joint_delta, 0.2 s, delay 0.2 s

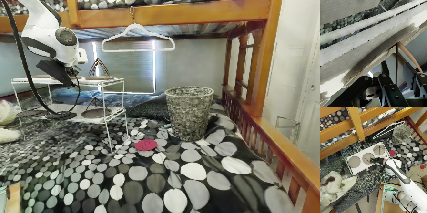R joints 43 -7 5 -130 93 145 -69, 526 -370 500, 90 -3 -44, 34 68 65, 28. Camera -498 -238 587, 77 -56 -31, -60 -80 -2

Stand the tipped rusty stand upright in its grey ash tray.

R497502503501500501500473
